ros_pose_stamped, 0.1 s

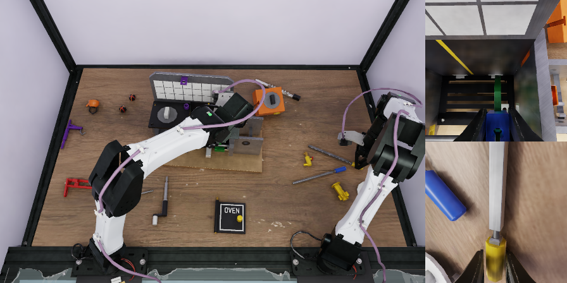R 312 -468 17, -27 12 -95, 86 -42 -30, 16. L 374 -8 162, 64 -6 -77, -8 -100 1, 17. Camera -178 25 979, 51 -1 -86, 0 -100 1
right_pose: {position: {x: 0.3118, y: -0.4679, z: 0.0165}, orientation: {x: -0.838, y: -0.524, z: 0.084, w: 0.127}}
right_gripper: {position: 0.0159}
left_pose: {position: {x: 0.3742, y: -0.0080, z: 0.1624}, orientation: {x: 0.939, y: -0.034, z: 0.341, w: 0.019}}
left_gripper: {position: 0.0166}

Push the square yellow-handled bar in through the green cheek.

right_pose: {position: {x: 0.3145, y: -0.4696, z: 0.0255}, orientation: {x: -0.841, y: -0.522, z: 0.076, w: 0.122}}
right_gripper: {position: 0.0000}
left_pose: {position: {x: 0.3742, y: -0.0079, z: 0.1624}, orientation: {x: 0.939, y: -0.034, z: 0.341, w: 0.019}}
left_gripper: {position: 0.0000}
